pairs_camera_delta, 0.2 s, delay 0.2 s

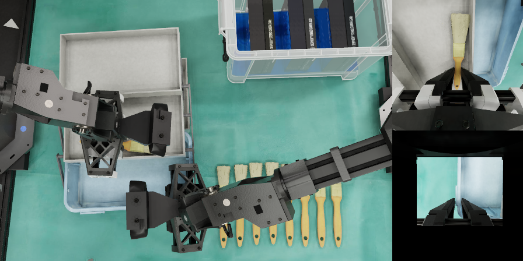R -49 150 718, -40 19 90, -5 -98 19, 11. L -161 26 720, -1 25 97, -3 97 -25, 12. Camera 799, -2 -18 -98

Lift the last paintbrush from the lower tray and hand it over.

R: grip=-7 | L: position x=+6 y=-16 z=-67 rotation rx=-0.5 ry=+5.2 rz=-3.7 grip=-12
